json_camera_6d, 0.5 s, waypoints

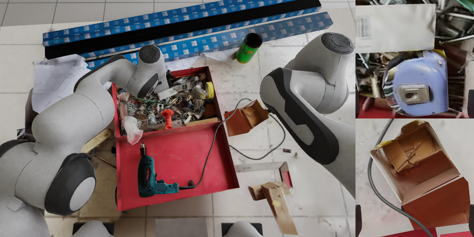R 347 -74 722, 1 28 96, -3 96 -28, 85. L -97 -173 930, -2 10 99, -94 35 -6, 85. Camera 927, 0 -27 -96
{"right": {"position": [0.347, -0.074, 0.722], "rotation": [1.000, 0.023, -0.013, -0.026, 0.961, -0.276], "gripper": 0.085}, "left": {"position": [-0.097, -0.173, 0.930], "rotation": [0.350, 0.933, -0.089, -0.936, 0.346, -0.058], "gripper": 0.085}}

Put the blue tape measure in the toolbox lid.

{"right": {"position": [0.347, -0.074, 0.722], "rotation": [1.000, 0.026, -0.010, -0.028, 0.961, -0.276], "gripper": 0.085}, "left": {"position": [-0.100, -0.170, 0.968], "rotation": [0.360, 0.929, -0.089, -0.932, 0.355, -0.065], "gripper": 0.085}}
